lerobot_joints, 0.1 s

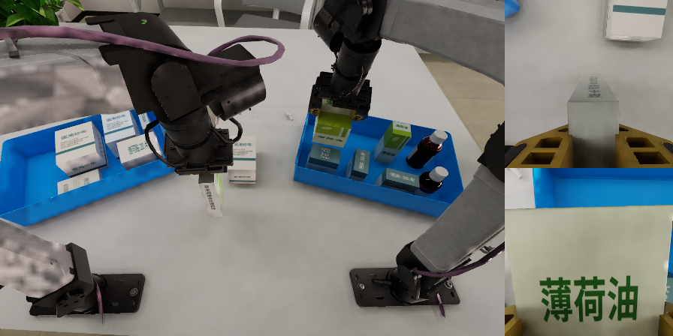R joints 22 99 91 -73 9 38, 334 -200 162, 20 -8 -98, -28 -96 2, 64. L joints -60 89 83 -77 -11 -62, 176 70 179, 23 -2 -97, 4 -100 3, 21. Camera -82 -1 540, 58 -2 -82, -2 -100 1
{"right_j1.pos": 22.4, "right_j2.pos": 99.5, "right_j3.pos": 91.0, "right_j4.pos": -72.8, "right_j5.pos": 8.7, "right_j6.pos": 37.8, "right_grip.pos": 68, "left_j1.pos": -59.7, "left_j2.pos": 88.9, "left_j3.pos": 83.3, "left_j4.pos": -76.5, "left_j5.pos": -11.0, "left_j6.pos": -61.6, "left_grip.pos": 22}

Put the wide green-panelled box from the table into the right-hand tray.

{"right_j1.pos": 18.1, "right_j2.pos": 102.7, "right_j3.pos": 94.7, "right_j4.pos": -72.9, "right_j5.pos": 7.8, "right_j6.pos": 34.2, "right_grip.pos": 24, "left_j1.pos": -64.7, "left_j2.pos": 94.4, "left_j3.pos": 85.8, "left_j4.pos": -75.4, "left_j5.pos": -13.7, "left_j6.pos": -65.8, "left_grip.pos": 0}
